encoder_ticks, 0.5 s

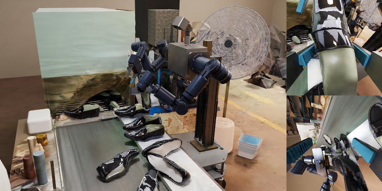R joints 152 -115 -94 -95 11 114 74, 436 -17 317, 53 53 -66, -46 -48 -75, 86. L joints -128 -93 111 -90 -81 103 50, 364 89 244, -37 -83 -42, -92 37 9, 72. Camera 948 1678 836, -32 -88 -34, -94 34 0
3779,741,977,962,2176,3349,2890,86,587,984,3316,1025,1124,3215,2618,72

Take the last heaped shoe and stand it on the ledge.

3781,741,919,966,1987,3182,3058,84,636,989,3540,739,1472,3200,2133,30
